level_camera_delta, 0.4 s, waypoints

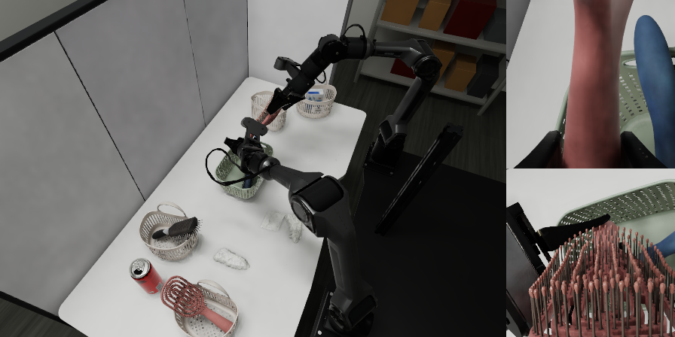R 77 602 701, -61 78 -14, 46 49 74, 99. L -28 743 671, -12 61 79, 88 44 -20, 27. Camera 897, 0 79 61, 100 0 0

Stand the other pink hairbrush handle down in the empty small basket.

R491510498499499501496 L500500500500500500473
